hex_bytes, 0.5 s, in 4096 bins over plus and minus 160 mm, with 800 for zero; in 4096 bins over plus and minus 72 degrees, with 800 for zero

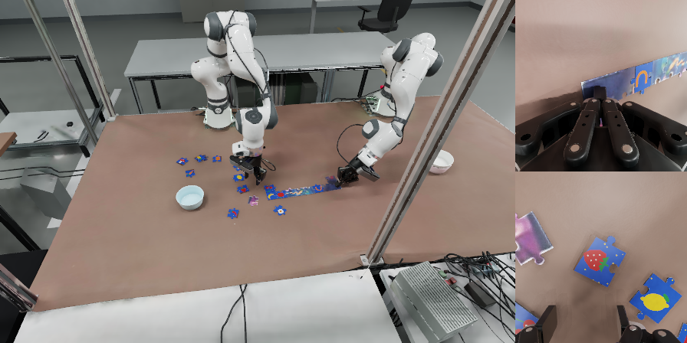R -24 956 971, -4 100 1, -80 -4 60, 62. L 377 971 958, -56 82 -8, -82 -57 -11, 0. Camera 987, 0 68 73, 100 0 0

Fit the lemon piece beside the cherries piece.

8929CB8067FD7FCA244A1800800800800800800FFF
